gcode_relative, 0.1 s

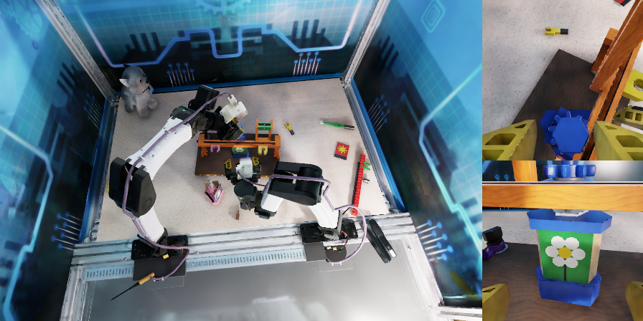R 283 -15 89, 100 5 -9, 5 -100 1, 80. L 353 -10 216, 25 -67 -70, -94 -35 0, 38. Camera -185 9 982, 46 -2 -89, -9 -100 -2

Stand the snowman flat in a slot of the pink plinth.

T1 G91 G1 X-9.5 Y2.9 Z1.1 A-0.3 B0.5 C2.7 S80.6
T2 G91 G1 X-3.4 Y6.3 Z2.7 A0.5 B0.7 C-0.6 S37.9
